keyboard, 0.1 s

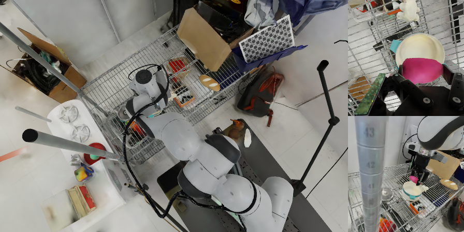R -126 1194 369, -1 100 1, 32 2 -95, 76. Camera 1271, 0 97 23, 100 0 0

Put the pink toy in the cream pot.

> f1 x40
